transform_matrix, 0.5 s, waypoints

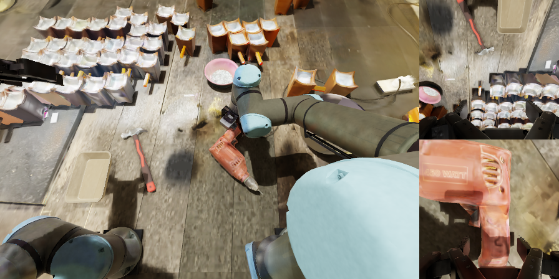R 446 -115 51, 0 0 -100, 67 74 0, 74. L 373 366 434, 50 -2 -87, -1 100 -2, 88. Camera 74 -7 759, 42 0 -91, -1 -100 0
right matrix: -0.738 0.675 -0.005 0.446 0.675 0.738 0.002 -0.115 0.005 -0.001 -1.000 0.051; gripper: 0.074
left matrix: -0.868 -0.008 0.497 0.373 -0.018 1.000 -0.016 0.366 -0.497 -0.023 -0.868 0.434; gripper: 0.088

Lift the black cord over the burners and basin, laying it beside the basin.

right matrix: -0.738 0.675 0.000 0.461 0.675 0.738 0.002 -0.125 0.002 0.001 -1.000 0.095
